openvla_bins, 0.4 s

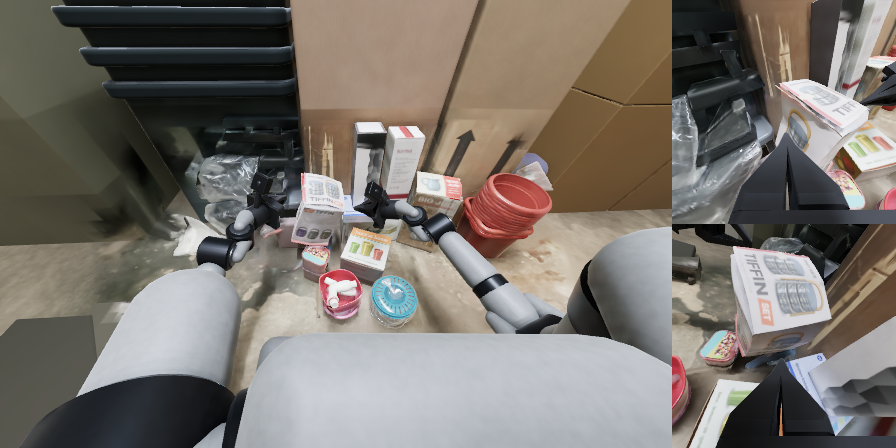R 67 -49 686, -82 -6 56, 31 -88 36, 0. L -153 -73 632, 46 -48 74, 86 45 -25, 0. Base. Camera 736, 1 -70 -72

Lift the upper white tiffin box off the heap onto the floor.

108 129 155 132 125 129 0 141 137 161 125 121 132 0 128 128 128
